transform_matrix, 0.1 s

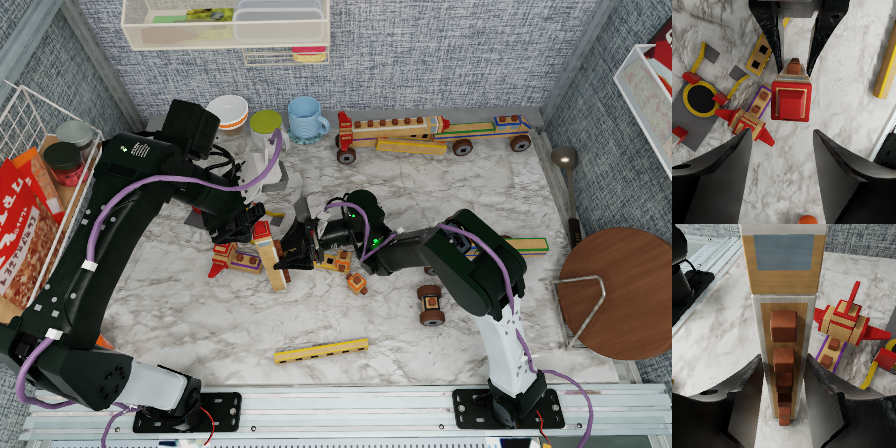R 271 136 127, -25 97 1, 97 25 1, 32. L 266 173 260, 21 -49 -84, -95 -31 -6, 49. Camera -117 3 859, 54 1 -84, -1 -100 -2
right matrix: -0.005 0.969 -0.249 0.271 -0.015 0.249 0.968 0.136 1.000 0.008 0.013 0.127; gripper: 0.032
left matrix: 0.231 -0.950 0.210 0.266 -0.813 -0.307 -0.494 0.173 0.534 -0.057 -0.844 0.260; gripper: 0.049

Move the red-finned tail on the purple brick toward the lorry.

right matrix: -0.001 0.966 -0.257 0.269 -0.008 0.257 0.966 0.135 1.000 0.003 0.007 0.125; gripper: 0.000
left matrix: 0.407 -0.893 0.195 0.261 -0.785 -0.450 -0.425 0.199 0.467 0.020 -0.884 0.254; gripper: 0.050
